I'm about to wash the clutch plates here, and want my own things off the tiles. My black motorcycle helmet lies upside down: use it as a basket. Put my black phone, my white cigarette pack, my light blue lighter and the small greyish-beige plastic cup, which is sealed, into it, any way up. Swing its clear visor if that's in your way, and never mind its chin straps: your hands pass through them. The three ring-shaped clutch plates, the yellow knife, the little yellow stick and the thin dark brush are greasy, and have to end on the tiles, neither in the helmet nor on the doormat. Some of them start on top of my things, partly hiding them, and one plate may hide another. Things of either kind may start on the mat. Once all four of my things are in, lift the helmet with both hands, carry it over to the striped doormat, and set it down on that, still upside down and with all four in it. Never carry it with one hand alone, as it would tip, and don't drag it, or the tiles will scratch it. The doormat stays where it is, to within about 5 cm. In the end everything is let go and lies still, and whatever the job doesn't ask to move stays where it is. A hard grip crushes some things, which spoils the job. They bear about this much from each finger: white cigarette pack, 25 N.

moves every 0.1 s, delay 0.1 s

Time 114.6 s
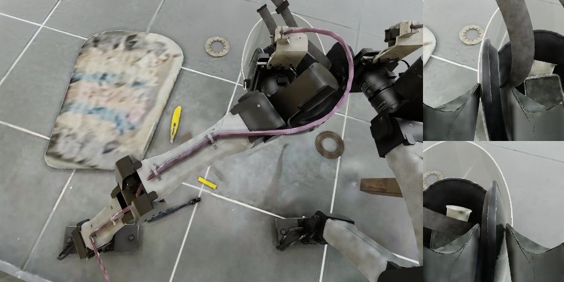C572 R582615341488525596599508510030 L533615338496528596600501504031

R497496500501497499490 L497487499501500497490
R498499500 L498490499501500497490
R498500500 L498490499
R497500500 L498491499
R498500500 L498491499
R498500500 L498491499
R493500500 L493491499
R488501499 L488491498
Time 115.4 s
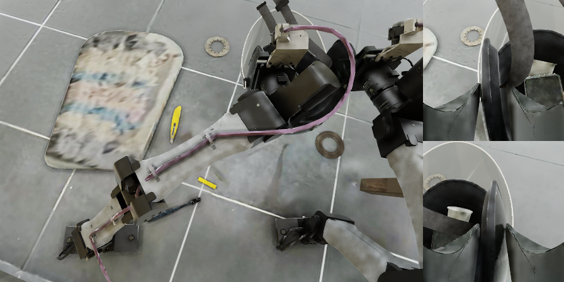C572 R582614341487524596599508511030 L532614337496527596600500504031

R473501499 L473492497
R462504500499498500490 L460493497500499499490
R470507500 L467495498
R470509500 L467496499
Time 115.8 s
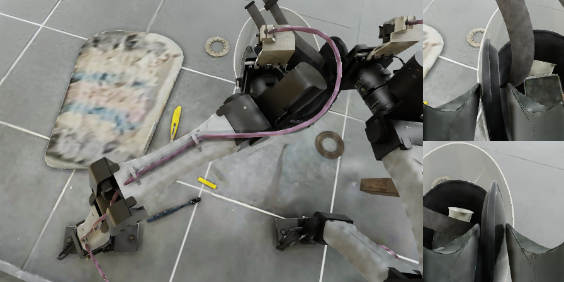C572 R572611341484522596599508515030 L523612336494526596600500506031

R467510500498500499490 L466500499
R465510500 L462502499498500499490
R461510500498500499490 L458500498
R460510500 L457500499
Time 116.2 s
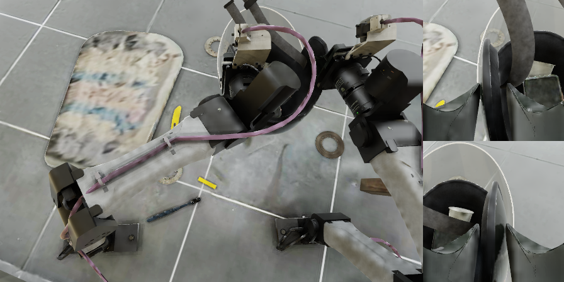C572 R561611341482522596598509517031 L512611335492526596600501508031

R463511501498501497490 L460502500499501498490
R462512502497501497490 L459503501499500498490
R461514504497501497490 L457504501
R462517504496501497490 L458506501
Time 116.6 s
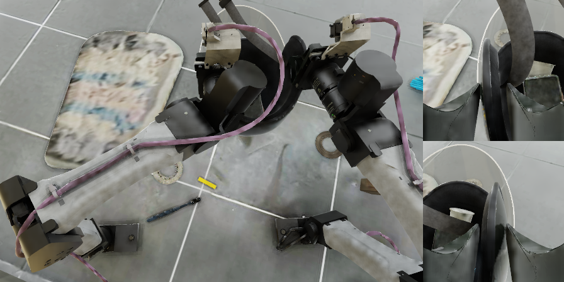C572 R547609340479520596598509519031 L498610334492526596600500509031

R461518503496502497490 L458507501499500499490
R461518503496502497490 L458507501
R464519503496503497490 L460507501499500499490
R463519503496503497490 L459507501
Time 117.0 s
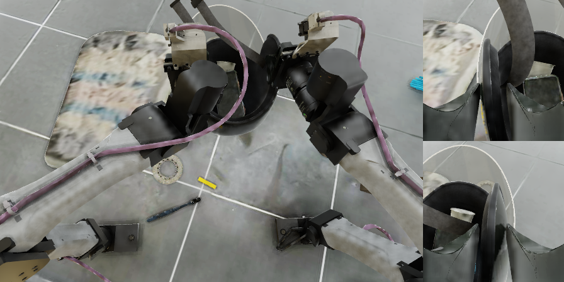C572 R533609340477520595597509522031 L484609333490526596599500511031

R462519503496503496490 L459507501499500499490
R465519503496503496490 L461508501
R464519502496503496490 L461508500
R464520501496503496490 L461508501499501499490
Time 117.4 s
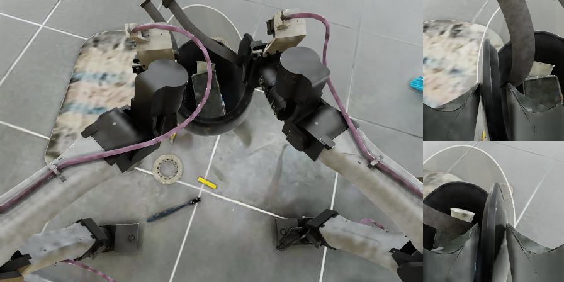C572 R518608340474520595597510524031 L470609332488526596599500513031

R466520501496503496490 L463509501
R466521501496504495490 L463510501499501499490
R464521501496503495490 L462510501
R467521501496504495490 L464511502
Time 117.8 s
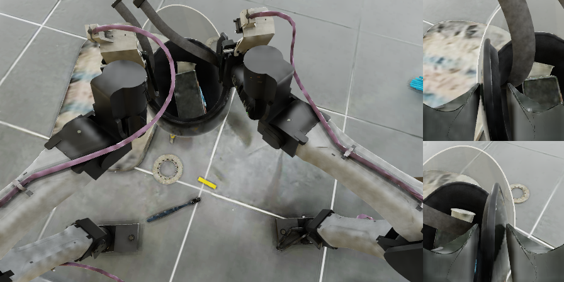C572 R504608340472519594596511527031 L455608331485526596599499515031

R467522500496504495490 L465511502499502499490
R467522500496504494490 L465512502
R469522500497504494490 L467512503498502499490
R468522500497505494490 L466512503498503500490
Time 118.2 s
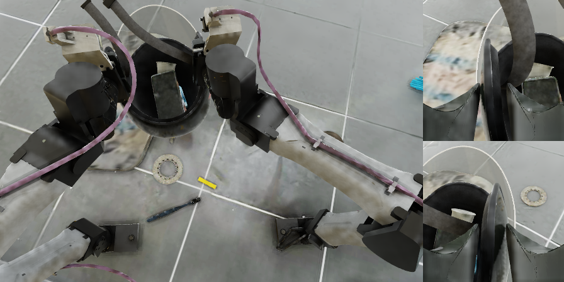C572 R490607340469519593595512529032 L441607329483525595598499518031

R467522500497505493490 L465512503498503499490
R469523500497505493490 L467514503498503499490
R469524500497505493490 L467514503498503499490
R468524500497505493490 L467514504498503499490
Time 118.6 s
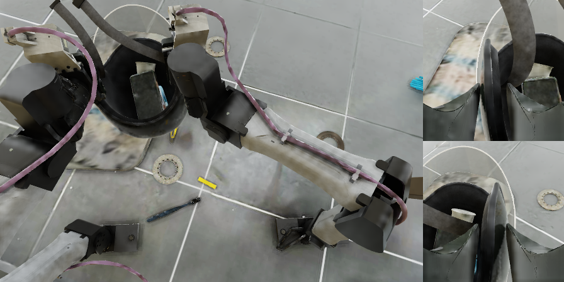C572 R476607340467519593594512531032 L427607328481525595598499520031

R470524500497505493490 L468515504498504499490
R469524500497506493490 L467514504498504499490
R468524499497506493490 L466515505498504499490
R471523500498506493490 L470515506498505500490
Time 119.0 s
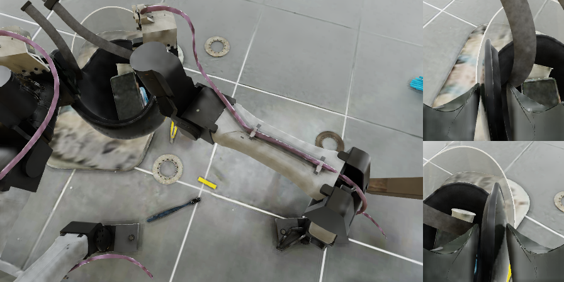C572 R461607340465520592594512533032 L413607327479525594597498523031

R475528500498507493490 L473519506498505500490
R481530500499507493490 L477522507498506500490
R485531500499507492490 L481523508498506499490
R492529500499508492490 L488522508498506499490
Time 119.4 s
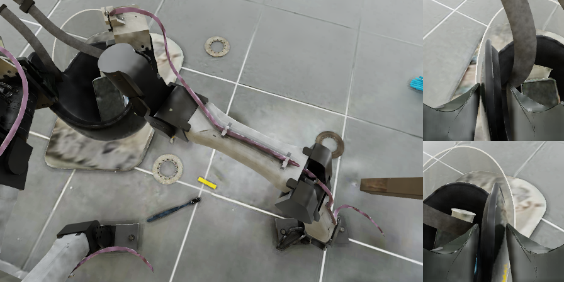C572 R450610339464520591593514534032 L402609326477525594597499524031

R496529500499508491490 L492522509498506498490
R498529500499508491490 L495523510498507498490
R499530500499508491490 L496523511498507498490
R501530500499508492490 L498524511497507498490
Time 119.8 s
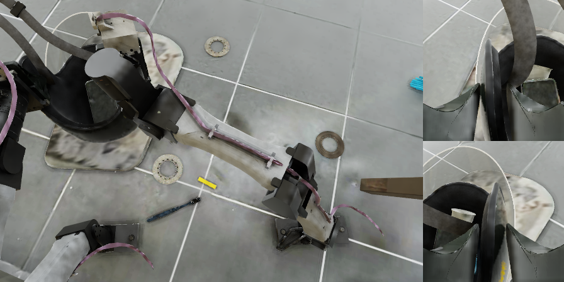C572 R446611339463520591593514535032 L398610325476524594597499525031

R502531500499508491490 L499524511497507498490
R504530501499508491490 L501524512497507498490
R503530501499508491490 L500524512497507498490
R503531501498508491490 L500525512497507498490
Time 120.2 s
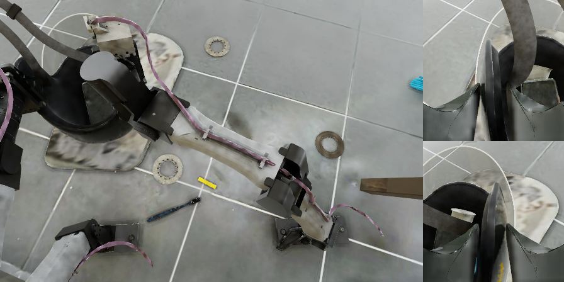C572 R444612339463520591593514535032 L396611325476524594597499525031

R504530501499508491490 L501525512497507498490
R506529501499508491490 L503524512497507498490
R508528501499508491490 L505522513497507497490
R509526501499508492490 L505521512497507497490
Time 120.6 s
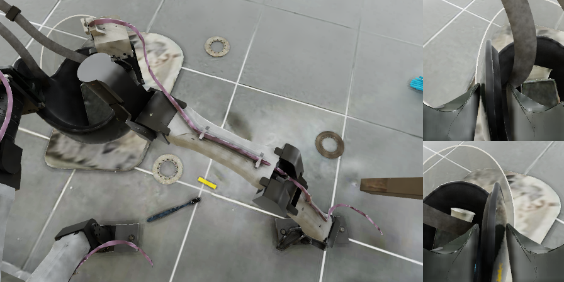C572 R442613339463521591593513535032 L395612325476524594597500525031

R509526501499508492490 L505521512497507497490
R509526501499508491490 L505521512497507497490
R508525501499507492490 L505520509496506497490
R507520501499506493490 L504515505497504498490
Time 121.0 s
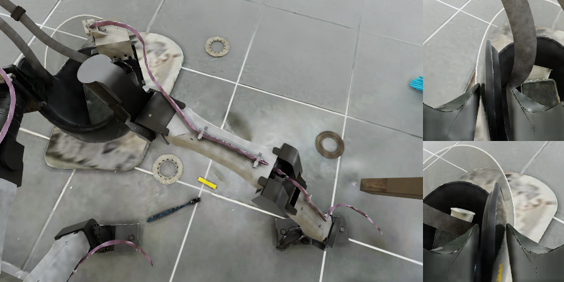C572 R444616339467522592594511531032 L395616327480526594598499521031

R507514501500505494490 L503506503499503499490
R506509502500504496490 L503500501
R505506502500502497490 L502496501
R503506501 L502496501
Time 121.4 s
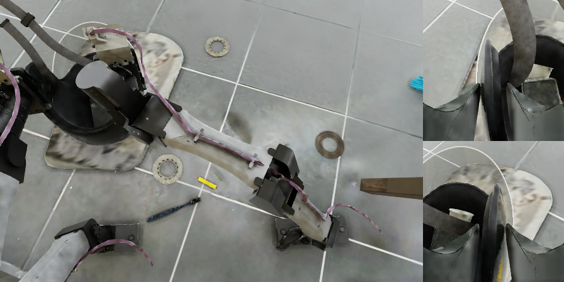C572 R444618339470523593595509529031 L396618327482528594598499519031

R503506501 L502496501
R503508501 L502498501
R502509501 L502500501
R502513501 L502505501
R502515502 L502508501
